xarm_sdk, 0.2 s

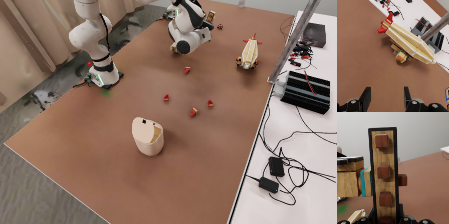R 497 -100 270, -4 97 -22, 97 -1 -24, 32. L 409 61 288, 78 2 -62, 42 -75 51, 50. Camera 861 -1146 848, -33 52 -78, 87 50 -3
right.set_servo_cartesian([497.1, -100.2, 270.1, -132.9, -71.0, 43.9])
right.set_gripper_position(308)
left.set_servo_cartesian([408.9, 61.0, 287.9, 140.3, -36.2, 55.6])
left.set_gripper_position(476)

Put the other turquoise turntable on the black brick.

right.set_servo_cartesian([497.2, -100.3, 269.9, -133.0, -71.0, 44.0])
right.set_gripper_position(0)
left.set_servo_cartesian([384.8, 160.8, 256.1, 145.8, -17.6, 65.2])
left.set_gripper_position(472)
